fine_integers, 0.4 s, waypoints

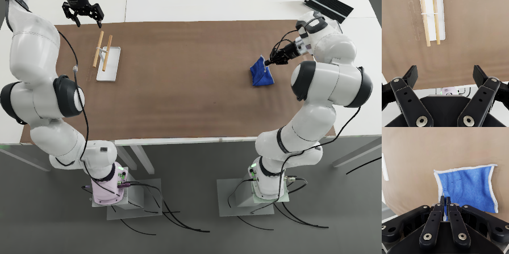R 503 -434 125, 7 67 -74, -7 -74 -67, 7. L 521 395 377, -5 -1 -100, -11 -99 2, 89. Camera -309 -11 1167, 40 -1 -91, -3 -100 0
50344,-43354,12510,-24011,1100,-499,680,52108,39455,37713,31224,-1778,-768,8880

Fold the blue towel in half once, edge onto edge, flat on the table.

50333,-47417,9076,-21039,1022,-541,43,52109,39455,37714,31225,-1779,-767,8880
